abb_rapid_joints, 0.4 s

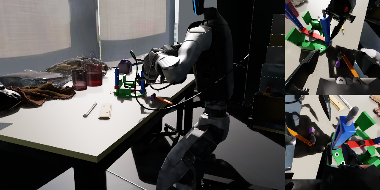R joints -57 -48 59 -7 40 27 34, 281 16 47, 11 76 -64, 99 -6 9, 22. L joints -12 64 -14 -45 -53 46 -18, 224 64 72, 38 -71 -59, -88 -48 1, 81. Camera -254 1065 312, 44 -86 -26, -89 -46 0
T_ROB_R: MoveAbsJ [-56.8,-48.2,58.9,-6.8,40.0,27.1,34.1], vmax, fine, tool0;
T_ROB_R: g_MoveTo 21.9;
T_ROB_L: MoveAbsJ [-12.4,63.5,-14.2,-44.7,-52.7,46.1,-18.1], vmax, fine, tool0;
T_ROB_L: g_MoveTo 81.5;

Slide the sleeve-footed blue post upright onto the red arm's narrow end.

T_ROB_R: MoveAbsJ [-61.3,-43.4,59.9,4.6,37.5,25.6,38.5], vmax, fine, tool0;
T_ROB_R: g_MoveTo 21.7;
